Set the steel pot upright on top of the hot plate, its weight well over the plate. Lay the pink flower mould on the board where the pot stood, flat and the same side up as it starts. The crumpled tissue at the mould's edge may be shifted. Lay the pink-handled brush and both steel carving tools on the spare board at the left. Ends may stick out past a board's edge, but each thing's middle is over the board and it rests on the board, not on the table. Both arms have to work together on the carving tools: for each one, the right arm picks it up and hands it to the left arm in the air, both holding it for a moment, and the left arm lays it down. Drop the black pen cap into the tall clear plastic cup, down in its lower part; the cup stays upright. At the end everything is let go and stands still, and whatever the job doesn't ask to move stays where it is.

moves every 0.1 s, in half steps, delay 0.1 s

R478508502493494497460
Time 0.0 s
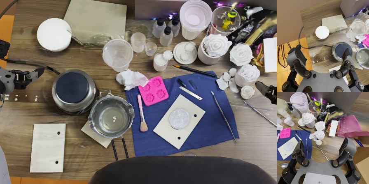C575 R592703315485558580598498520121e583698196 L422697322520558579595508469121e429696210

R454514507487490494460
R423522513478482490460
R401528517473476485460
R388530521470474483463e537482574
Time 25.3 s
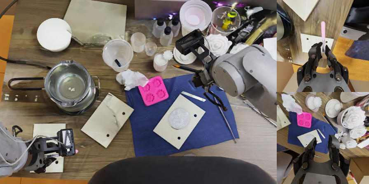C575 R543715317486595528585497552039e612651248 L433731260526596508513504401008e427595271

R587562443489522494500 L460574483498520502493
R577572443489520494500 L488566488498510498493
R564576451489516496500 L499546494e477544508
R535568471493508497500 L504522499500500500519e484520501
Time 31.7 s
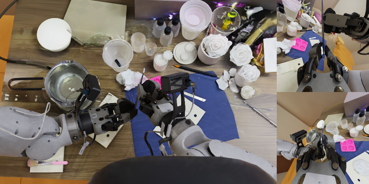C575 R500692305448532579579553531019e606682223 L495707289593514533534440428006e406628270

R527486462
R560494450497494493509 L477498494
R589506444491488483509 L453496487502502502495
R612528469487482472506 L419504473505508515495
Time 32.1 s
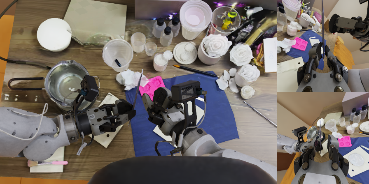C575 R508690298446535577579551532036e614676218 L493706288594514532534440427006e404626268

R619546494485478462500e576394461 L399510462509514527495
R629550512486478458500e555404469 L394518459513520538495e437438445
R627550515484478460500 L400524458515524546495e446436443
R629552514484478458500 L406522465517524546495
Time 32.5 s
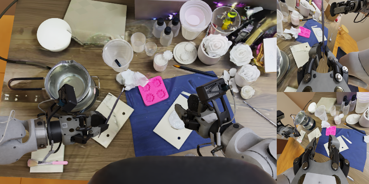C575 R532701295445560559584534543040e628656210 L471710278591537519535456417006e394614260

R627550515484476458500 L408524465517526546495
R625548515484478460500 L405528471515528546495
R623548515487478462500 L404530476515528548495e499446476
R620548512485476462500 L401534482517528548495e504454479
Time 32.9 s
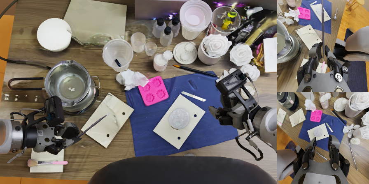C575 R553711296455578543582518555040e631648210 L454716271579561508529474408006e392603255

R620550512483478463500 L402534486517526546495
R614550513485478462500 L400538490515528548495
R610552510483476463500 L399538493513528548495
R595558508484478468500e483538528 L402550496513528546495
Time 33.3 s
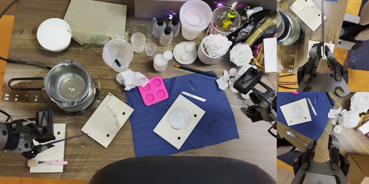C575 R581723298476594523572501570040e630650214 L431724269550586503513496401006e395596254

R583564509487482474500e481540526 L404562496513528546495e514512522
R541564502491490487500 L440576493507516527495e497546525
R510558498 L481584495503506507495
R493534495 L495568495
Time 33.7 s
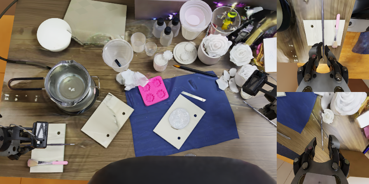C575 R592735300486598517566496575040e627656217 L418739269532595504500504400006e398600258

R495514495 L499544494
R496504499 L500520500500500500517
R498502498 L500508500500500500517
R496502499 L500502502500500500514
